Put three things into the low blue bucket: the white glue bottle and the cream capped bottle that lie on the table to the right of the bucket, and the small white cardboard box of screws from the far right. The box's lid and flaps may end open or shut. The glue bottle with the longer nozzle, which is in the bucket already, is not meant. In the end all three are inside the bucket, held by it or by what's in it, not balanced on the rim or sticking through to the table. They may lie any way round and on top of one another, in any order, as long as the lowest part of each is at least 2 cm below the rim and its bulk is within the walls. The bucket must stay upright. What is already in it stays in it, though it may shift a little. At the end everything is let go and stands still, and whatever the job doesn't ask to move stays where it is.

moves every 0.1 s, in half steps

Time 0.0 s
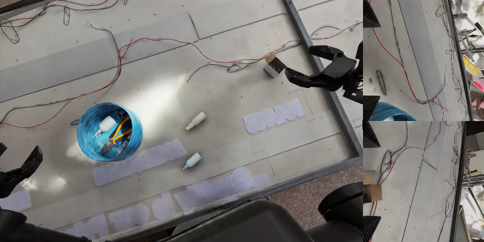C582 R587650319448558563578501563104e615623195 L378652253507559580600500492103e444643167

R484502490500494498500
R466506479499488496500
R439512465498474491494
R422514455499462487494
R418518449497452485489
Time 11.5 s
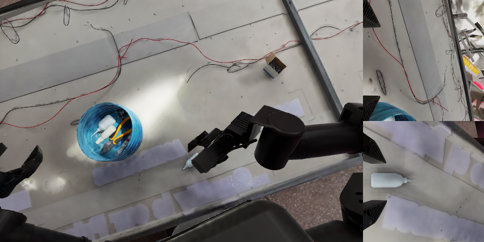C582 R511681236464588471436499577061e616612246 L378652253507559580600500492103e444643167

R482546479498500500490
R487534485498500500488
R493526488498500500493
R496512493500500500463
R499504498500500500466
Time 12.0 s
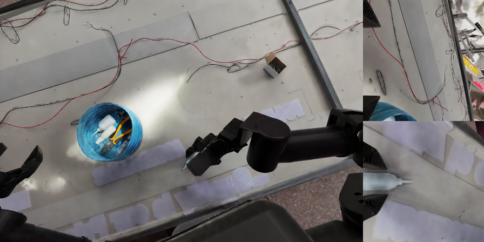C582 R508688234464588470436500577034e614616245 L378652253507559580600500492103e444643167

R498500500500500500475
R498500500500500500489
R500500500500500500489
R500500500500500500489
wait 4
R500480500
R498460501
R486428507501502502490
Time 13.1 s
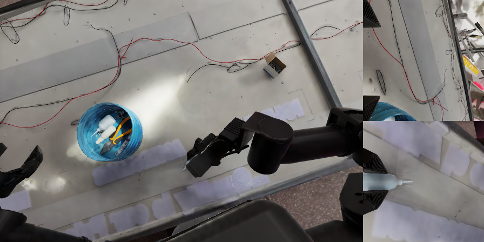C582 R508683233465588470436501577027e612616247 L378652253507559580600500492103e444643167

R478408513501504502490
R446394526504508507490
R423390539506514508490
R398404549508518510490
R384424556509518513490e371524557
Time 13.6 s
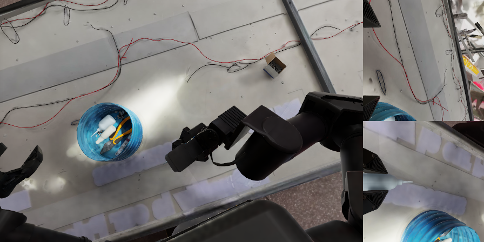C582 R492660242458588478446496584027e594620258 L378652253507559580600500492103e444643167

R379444559507518512490e370518543
R375458558506520510490
R376470561506520508490
R374474560506516510490
R391488550502512507490
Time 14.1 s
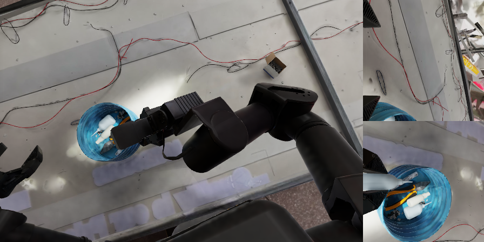C582 R462651257448585490462488591027e564623264 L378652253507559580600500492103e444643167

R404492549503510505490
R428498536501506502490
R444502528
R472502516
R490498506
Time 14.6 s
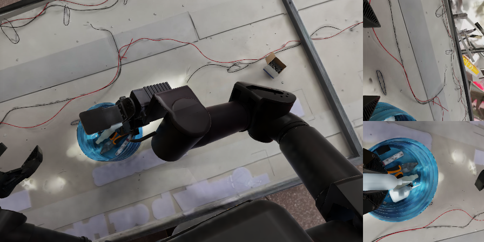C582 R448652264447584492465486593027e552622263 L378652253507559580600500492103e444643167

R498496501
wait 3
R488516499
R476534498
R463562493
R451580490
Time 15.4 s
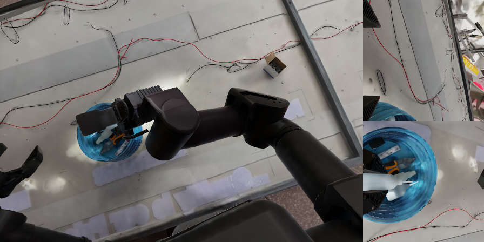C582 R441659264446584493465485592027e549625259 L378652253507559580600500492103e444643167

R452584486
R456578487
R463566491
R471556491
R479540495
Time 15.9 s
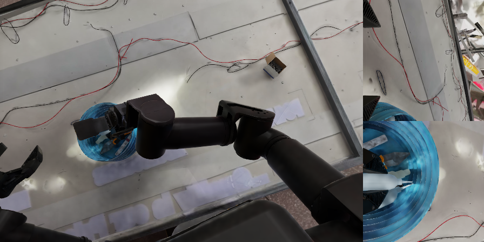C582 R431676262446584492465487593027e544628253 L378652253507559580600500492103e444643167

R484528500
R491512504502500499517
R500504502502500499517
R500500500502500500514
R500502498500500500506
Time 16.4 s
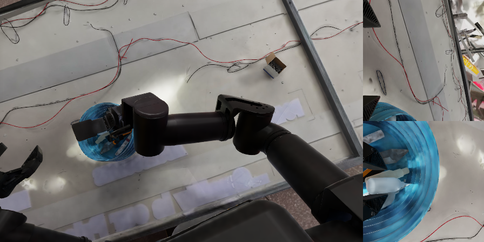C582 R429678262446584493466486593042e543626256 L378652253507559580600500492103e444643167

R502502499
hold
hold
hold
hold
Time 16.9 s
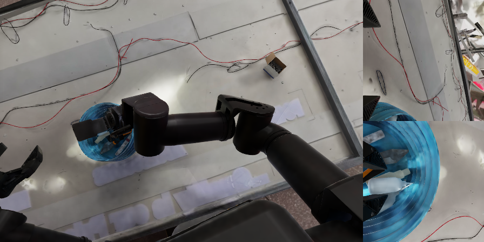C582 R429679262446584493466486593043e543626256 L378652253507559580600500492103e444643167

hold
hold
hold
hold
R506482501
R512462503
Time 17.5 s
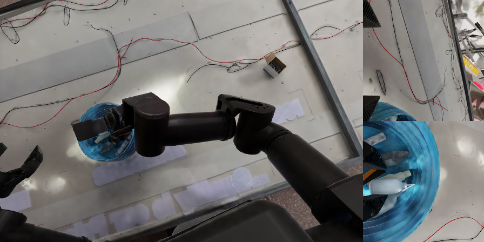C582 R430677262447584492465487593043e544625257 L378652253507559580600500492103e444643167

R523434508
R532414512
R552400523
R569392529502498500500
R592416545504496499500e571448564
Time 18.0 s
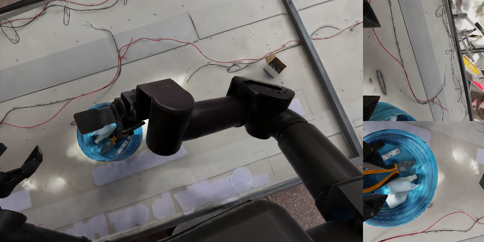C582 R444656264448585490463488592043e553618266 L378652253507559580600500492103e444643167

R604440554505494497500e596452556
R619472568505496495506
R620490564503494495506
R625502561501494494510
R625502561503494495508
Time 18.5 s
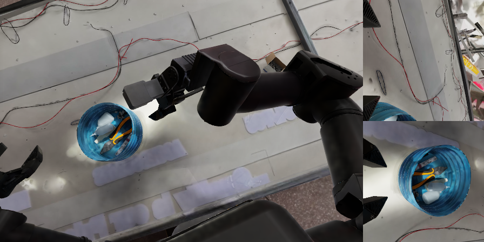C582 R475652278453587488456489589051e581609273 L378652253507559580600500492103e444643167

R627506561502494492512
R626508559502494490509
R625506561502494490513
R628508559502492492510
R629508564502492492514
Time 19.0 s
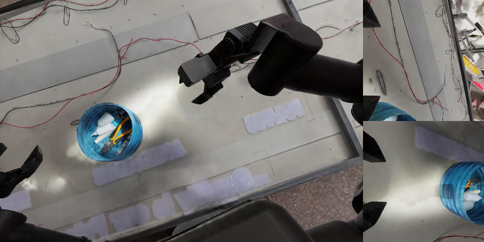C582 R507653291461591485447491585068e608598266 L378652253507559580600500492103e444643167

R629508562500494490510
R627508561502494490514
R628508559502492490510
R630510560500492490514
R628510559502494492510
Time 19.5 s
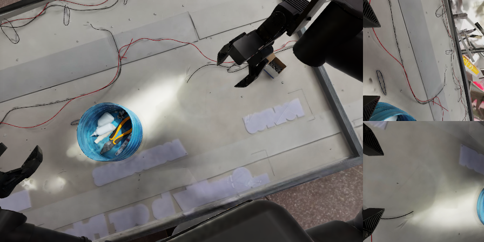C582 R536655304469594483440495580085e620589259 L378652253507559580600500492103e444643167

R626510559502496492512e522490478
R628512557500494492508e512498486
R624518557501494494509
R626520557501496494506
R624522557501498494506
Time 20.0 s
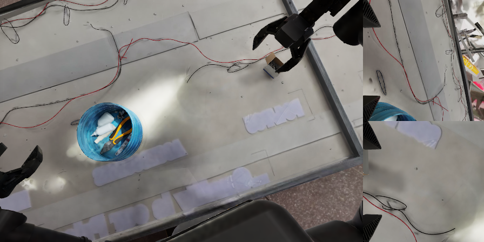C582 R571660319477596481433499575101e622588257 L378652253507559580600500492103e444643167

R618526555501498494500
R602532547
R583536540500500498500
R550542522
R522542511
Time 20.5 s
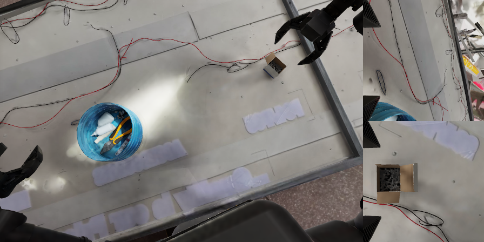C582 R592669327481596481432501573103e615592263 L378652253507559580600500492103e444643167

R507526506
R501508502
R497498503
hold
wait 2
R493516502
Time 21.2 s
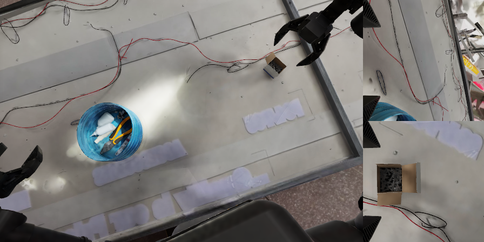C582 R593672328480596481432500574103e613594264 L378652253507559580600500492103e444643167

R489534502
R487552495500498500500
R486560488
R492554484498498501480
R498544481498498501480
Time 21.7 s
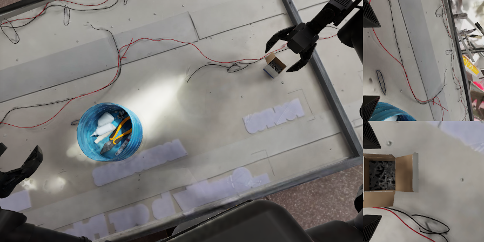C582 R590684326480596482431499573096e609597265 L378652253507559580600500492103e444643167

R504530482498500500476
R509518481499500498485
R509510488499500498461
R508506492498500500465
R503502497500500500474
